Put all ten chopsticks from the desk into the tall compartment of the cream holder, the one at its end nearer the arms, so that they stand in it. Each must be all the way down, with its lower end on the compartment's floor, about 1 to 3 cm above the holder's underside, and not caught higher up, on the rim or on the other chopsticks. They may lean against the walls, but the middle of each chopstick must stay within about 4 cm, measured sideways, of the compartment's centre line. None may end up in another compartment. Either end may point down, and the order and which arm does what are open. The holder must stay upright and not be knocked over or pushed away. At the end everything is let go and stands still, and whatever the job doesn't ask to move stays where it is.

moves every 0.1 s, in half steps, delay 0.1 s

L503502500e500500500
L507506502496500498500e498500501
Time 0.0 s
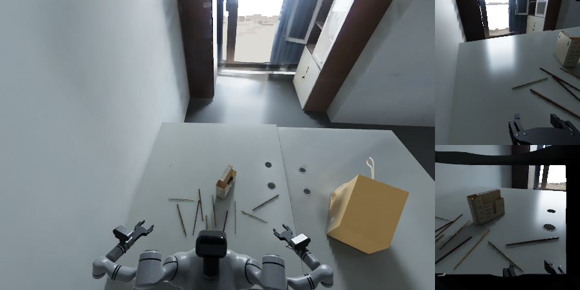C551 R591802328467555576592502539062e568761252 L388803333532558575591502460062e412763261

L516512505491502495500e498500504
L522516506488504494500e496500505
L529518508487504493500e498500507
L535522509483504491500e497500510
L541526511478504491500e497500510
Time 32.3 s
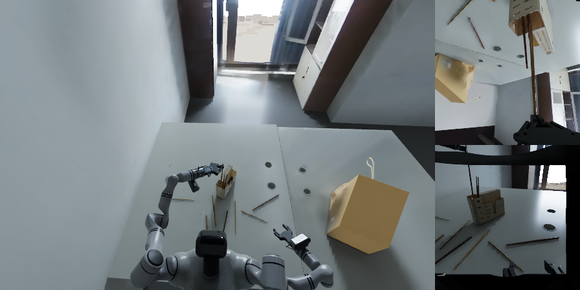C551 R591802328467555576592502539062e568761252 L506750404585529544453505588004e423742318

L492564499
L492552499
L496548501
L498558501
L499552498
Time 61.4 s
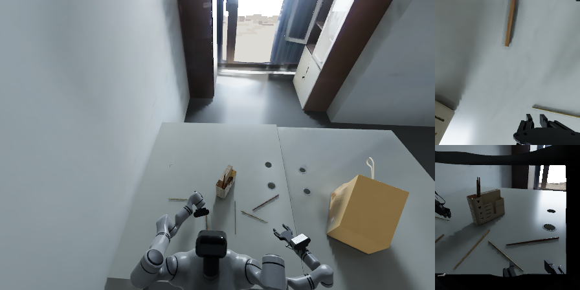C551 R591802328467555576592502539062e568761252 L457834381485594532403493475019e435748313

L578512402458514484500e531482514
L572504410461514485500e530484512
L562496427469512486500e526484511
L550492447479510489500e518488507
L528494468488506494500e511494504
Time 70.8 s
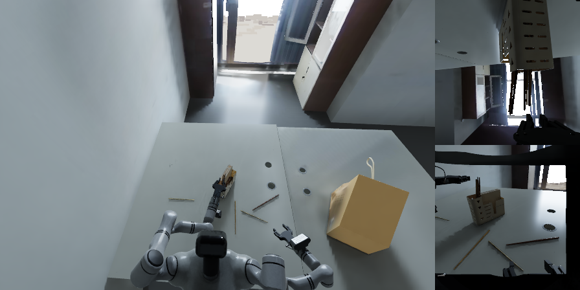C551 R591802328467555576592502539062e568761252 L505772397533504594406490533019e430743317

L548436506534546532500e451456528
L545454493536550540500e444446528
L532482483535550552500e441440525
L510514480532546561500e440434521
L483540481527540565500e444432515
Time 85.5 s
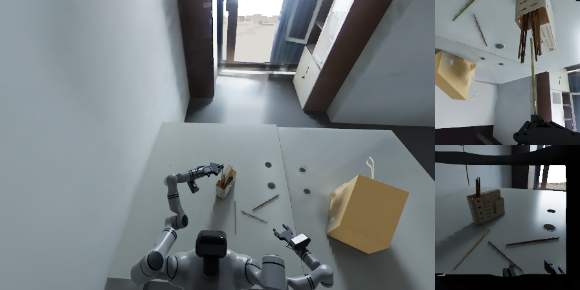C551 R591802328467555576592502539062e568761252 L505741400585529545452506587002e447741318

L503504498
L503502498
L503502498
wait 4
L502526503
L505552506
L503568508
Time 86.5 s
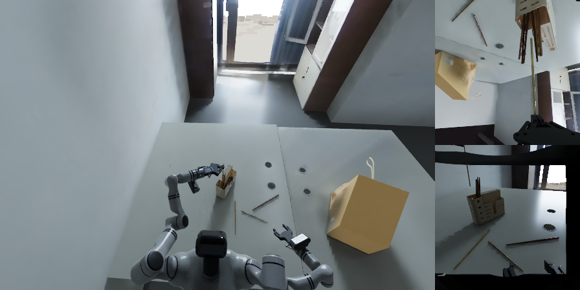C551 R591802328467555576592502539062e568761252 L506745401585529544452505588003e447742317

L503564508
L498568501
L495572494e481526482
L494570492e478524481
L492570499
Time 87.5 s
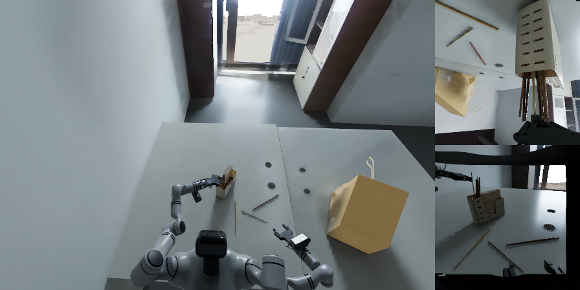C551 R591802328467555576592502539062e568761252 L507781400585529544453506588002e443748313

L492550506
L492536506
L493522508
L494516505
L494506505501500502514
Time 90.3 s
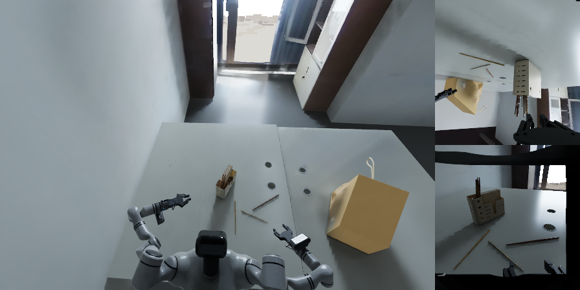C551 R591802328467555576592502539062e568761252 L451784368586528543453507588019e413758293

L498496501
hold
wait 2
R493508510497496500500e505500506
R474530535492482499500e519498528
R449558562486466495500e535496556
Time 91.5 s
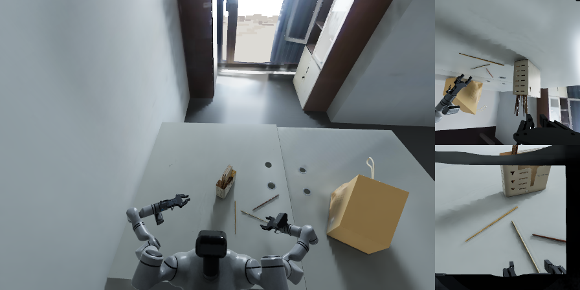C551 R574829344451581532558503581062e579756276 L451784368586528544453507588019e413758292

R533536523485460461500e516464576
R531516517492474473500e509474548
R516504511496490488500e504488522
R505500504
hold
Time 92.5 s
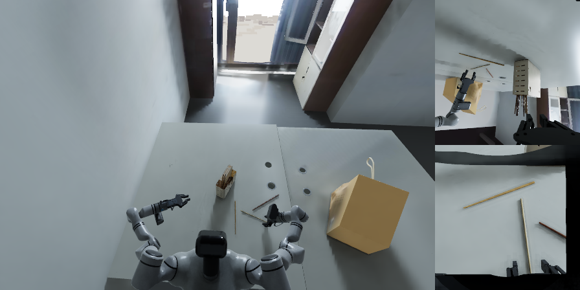C551 R578834347463591516542501591031e582751289 L451784368586528544453507588019e413758292

R492508506502498499489
R491510505
R491510505
R491510505
R492510506
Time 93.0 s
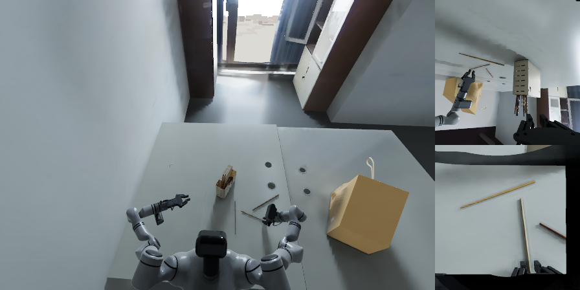C551 R577837348463591517541500591020e581751290 L451784368586528544453507588019e413758292

R495506504
R497504502
R497506500
R497508500
R497508500
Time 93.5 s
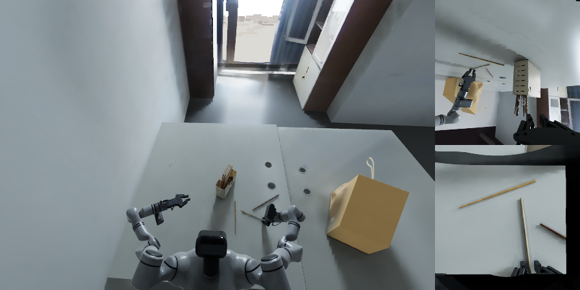C551 R577838349463591517541500591020e580751291 L451784368586528544453507588019e413758292

R497506502
R497504502
R498504501
R500506500
R499506498
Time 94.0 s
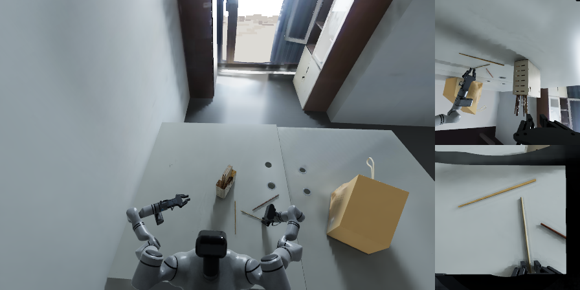C551 R576839349463591517541500591019e580751291 L451784368586528544453507588019e413758292

R499506498
R499506498
R499506498
R499506498
R498506497
R498506497
R499506496
R499506496
R499506496
R499506496
R499506496
R499506496
R499504496498500501492
R499504496498500501492
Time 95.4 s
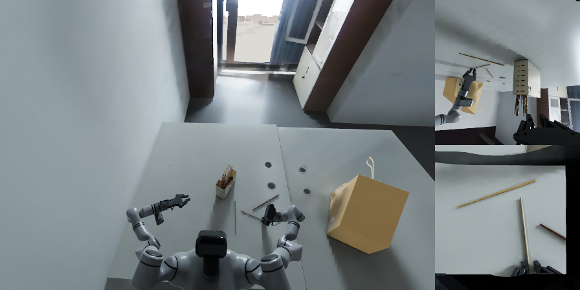C551 R576839350463591517541499591016e580750292 L451784368586528544453507588019e413758292

R500506493497500500492
R499508496
R498506497500500500491
R499504496500500500494
R499474496
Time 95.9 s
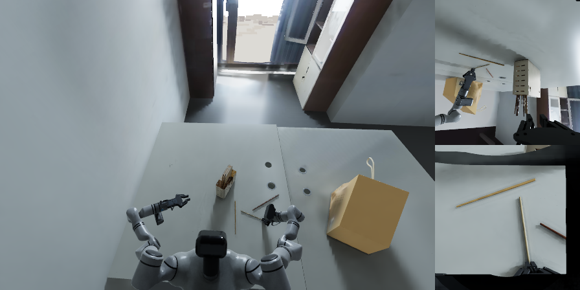C551 R576840350463591517541499591003e580750291 L451784368586528544453507588019e413758292

R499446496
R500462497
R502490496
hold
hold
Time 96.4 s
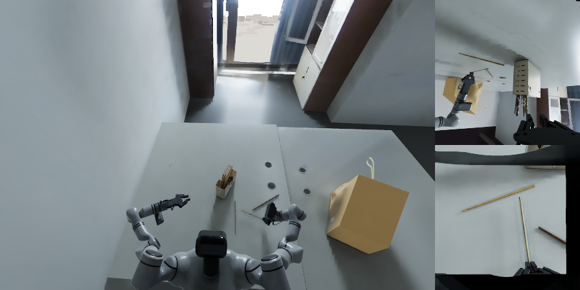C551 R576833349463592517541500591003e580751290 L451784368586528544453507588019e413758292

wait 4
R495496506500496500498e499498506
R485482524502484493498e496492521
R471462550508468484498e489486539
R455444573512454476498e481478555
R441426588513442467498e474468571
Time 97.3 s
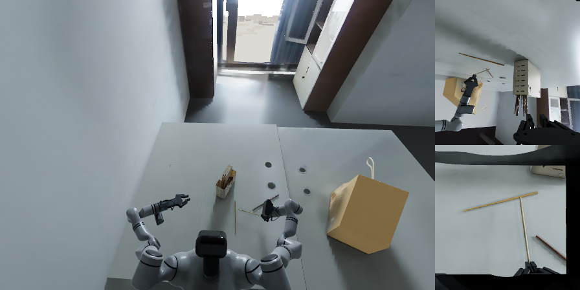C551 R571827357470594513521493598003e578747297 L451784368586528544453507588019e413758292

R431406601518434461498e465458580
R424384611525428453498e457450581
R414366611530428447498e448442580
R404348609536428442498e440432576
R396334600541430441498e434426568
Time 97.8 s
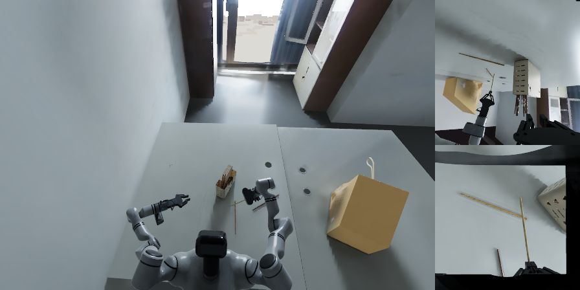C551 R551796383502597526453478586003e567735316 L451784368586528544453507588019e413758292

R389322588545436440498e429422559
R385318571547442443498e428422548
R382320550549448449498e428424535
R388332531549454455498e435430524
R397350514545462460498e441436515
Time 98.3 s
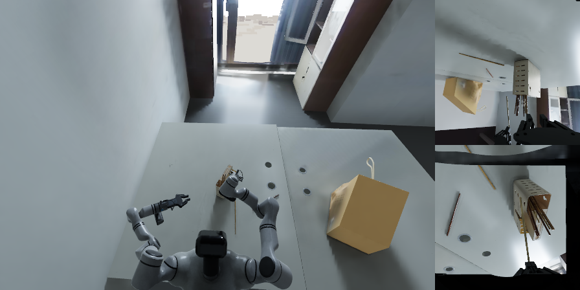C551 R522752399521570568410487541003e551717327 L451784368586528544453507588019e413758292

R413376501538470468498e448446507
R432408494529478478498e460460503
R461444495517488487498e476476501
R484476499506496495498e490490500
R496492501
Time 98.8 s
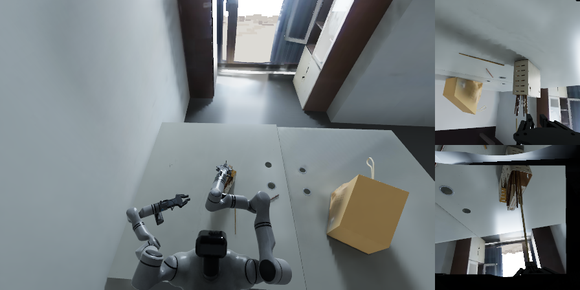C551 R508733399519550584403497524003e542708329 L451784368586528544453507588019e413758292

hold
hold
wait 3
R498530501
R498560504
R498580504
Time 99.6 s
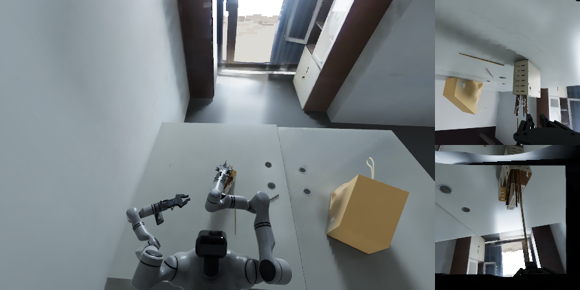C551 R508735399520549585403497524003e542709329 L451784368586528544453507588019e413758292

R500552503e513506500
R500552503e511498501
R500558507
R501574504
R500554503
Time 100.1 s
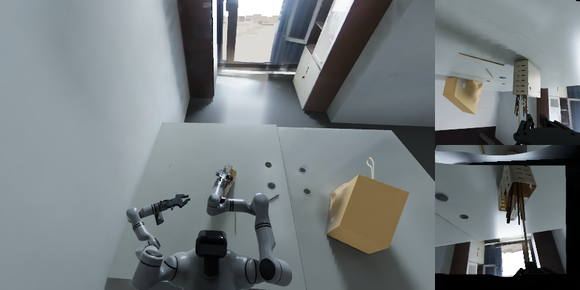C551 R508751400519549585403497524003e544714328 L451784368586528544453507588019e413758292

R498554494e502504499
R499564488e502504499
R500566487
R500568493
R498576497
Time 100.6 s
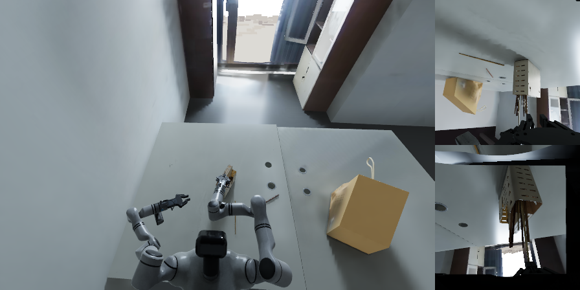C551 R508768399520549585403497524003e543719327 L451784368586528544453507588019e413758292

R498572497e488508497
R498572497e484500499
R497566500
R496566498
R496556495
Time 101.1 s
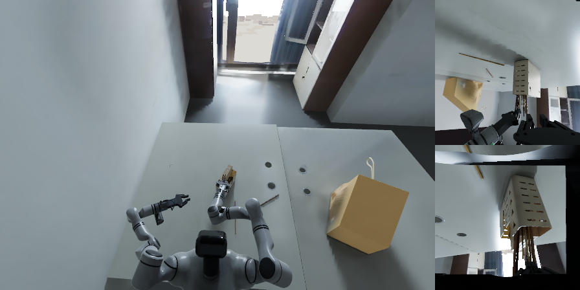C551 R508786399520549585403497524003e540724325 L451784368586528544453507588019e413758292

R496544495e482502496
R498532497e481492502
R494520499
R496512498500498500514
R496506495500498500509
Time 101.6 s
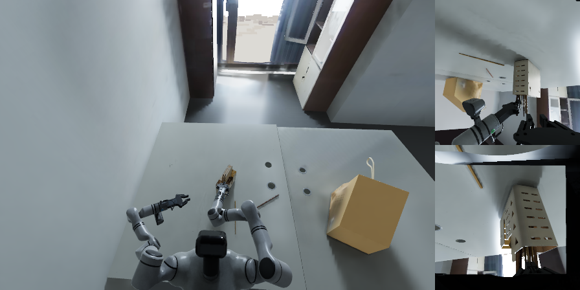C551 R508792399519549585403497524005e538725325 L451784368586528544453507588019e413758292

R497494490500500500506
R497484482
R494464472498500501509e497472510
R494450462500500500509e497464512
R497464480502502499505
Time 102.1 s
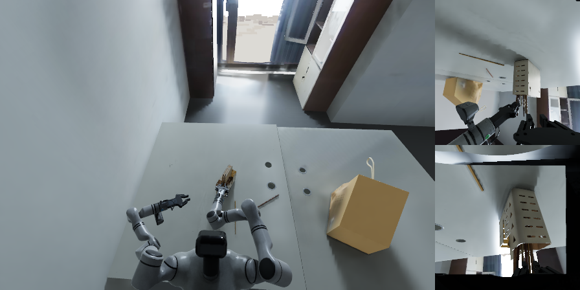C551 R506786393519550585403497523019e538723325 L451784368586528544453507588019e413758292

R501490494
hold
hold
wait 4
R500504497500500503500e504502499
R504514492497504510500e509508498
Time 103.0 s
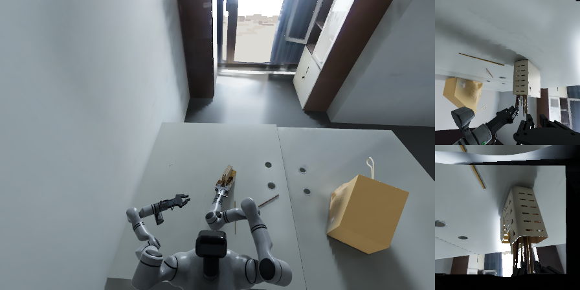C551 R506785392519550584403496524019e538721326 L451784368586528544453507588019e413758292

R511528484495510516500e515516496
R516542475491518525500e518524494
R518554464489522531500e523532490
R519562455488528537500e527538486
R520568447486534541500e529544482
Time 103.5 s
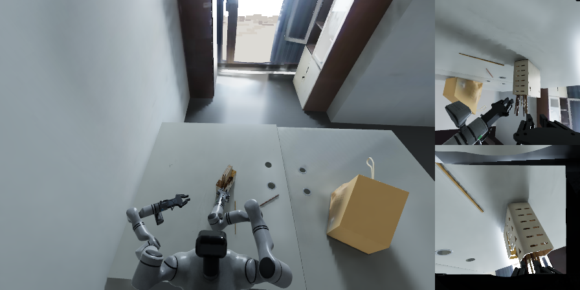C551 R509796384519561577413475542019e543727324 L451784368586528544453507588019e413758292

R519572440484540545500e534548479
R520572434485546549500e536552472
R520570431485552552500e538554468
R520568427485558552500e538554461
R518562428485564552500e536554455
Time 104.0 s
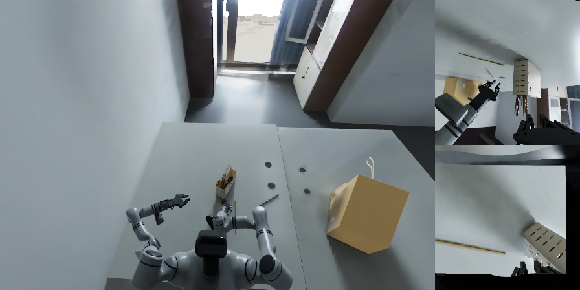C551 R513812369517577561452452574019e550739318 L451784368586528544453507588019e413758292

R515556428485568552500e535554450
R516550429486572551500e533552444
R518546431485574547500e531548441
R518540435486576544500e525544438
R519534440489578541500e522540437
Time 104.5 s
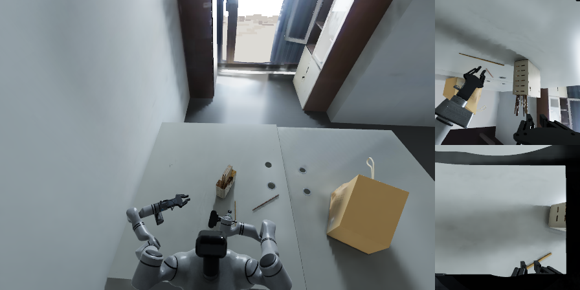C551 R517825350510592539539461583019e559752303 L451784368586528544453507588019e413758292

R522530443488578537500e518536435
R524526449490574533500e514532436
R523522455492572529500e511528439
R524520459491568525500e506522442
R523516465491562522500e503518448
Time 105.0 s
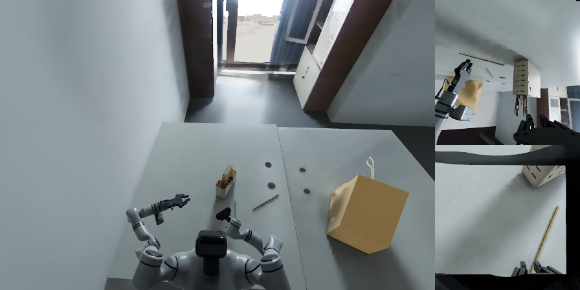C551 R522831337503596527592486538019e562760288 L451784368586528544453507588019e413758292

R523514467493556518500e503514452
R522512473494548515500e501512459
R519510478496538511500e500508467
R513506485498528507500e500506477
R508504491498514504500e497504487
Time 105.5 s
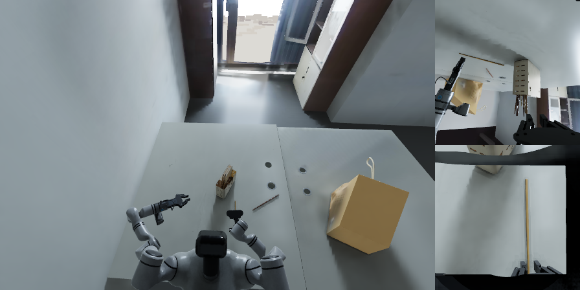C551 R526834331501598521600499501019e563763279 L451784368586528544453507588019e413758292

R505502496498506501500e498502494
hold
hold
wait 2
R503514513
R502530526
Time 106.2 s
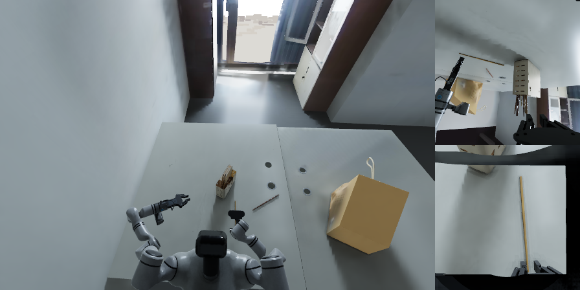C551 R527835331501598520600500496019e563763278 L451784368586528544453507588019e413758292

R496524521e518488527
R493514508e526486528
R504508505502498499491
R502506503502498499491
R498506501500498500491e520488520
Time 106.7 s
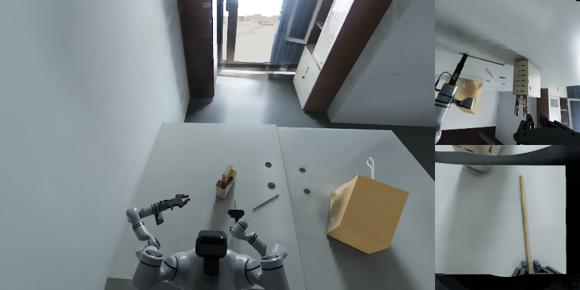C551 R527840334501598521600500496012e566761282 L451784368586528544453507588019e413758292

R501506502e526482528
R502504503500498500491
R501502502500500500494
R500480500e519482525
R500460500e525476536
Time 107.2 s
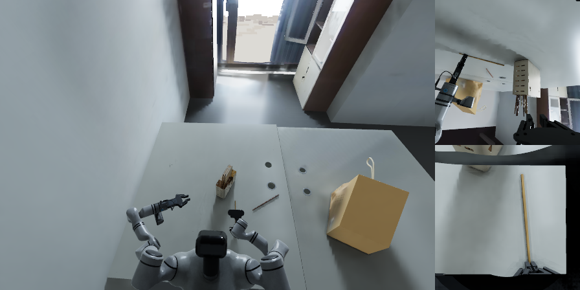C551 R527840333501598520600500495004e569759285 L451784368586528544453507588019e413758292

R502440470
R502432430
R504464449
R509494488e510494503
R506500501e508494507
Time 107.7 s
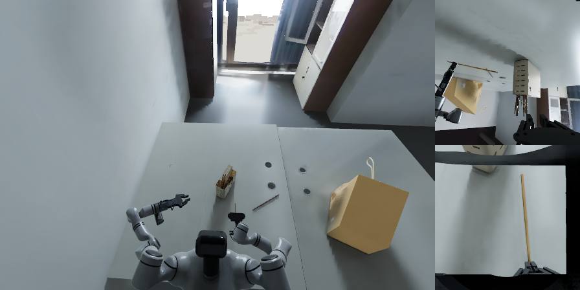C551 R527828325501598520600500495004e572757287 L451784368586528544453507588019e413758292

hold
hold
hold
R498500501502496499497e501498502
R498498504502490499497e500496507
R500496513504482495497e502492516
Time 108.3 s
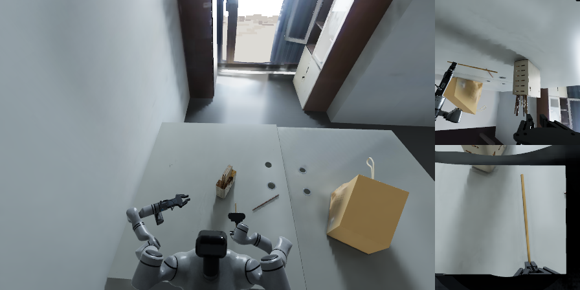C551 R527828325501598521600500499004e573756289 L451784368586528544453507588019e413758292

R500494520504476492497e499488526
R498492524504468489497e497484535
R500490530503460485497e496480541
R500488536505454481497e494476548
R500484543507450480497e493470550
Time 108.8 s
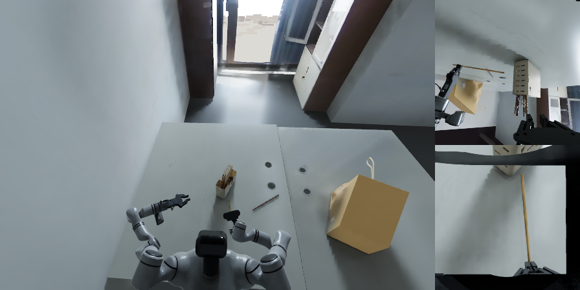C551 R527826332505597525594487530004e572751297 L451784368586528544453507588019e413758292

R502478549507444477497e491464555
R504474558509442473497e489458559
R503468563510440470497e484452561
R501462570510438467497e478446560
R500454576510438464497e475440559
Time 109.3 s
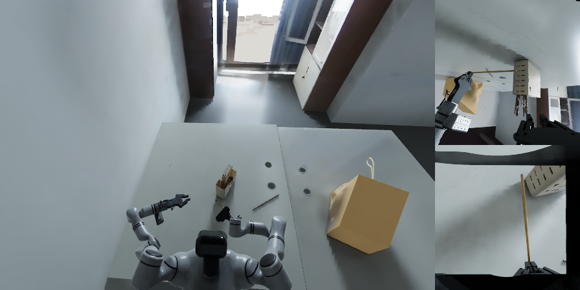C551 R527820345511593535563466570004e569742310 L451784368586528544453507588019e413758292

R498446580511438461497e470436556
R496438584511438459497e467430553
R495430585513440457497e464426548
R490420589514444456497e460422540
R487410588513446455497e457420536
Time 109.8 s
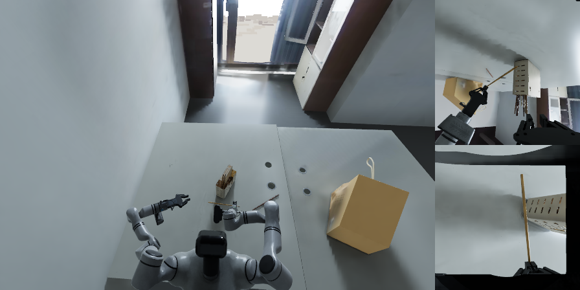C551 R526803367521581554492446584004e560722324 L451784368586528544453507588019e413758292

R481402587515448453497e455418527
R479394584515452453497e453416521
R474388578515456453497e453418514
R470384573516460455497e452420507
R466382564516464455497e453422498
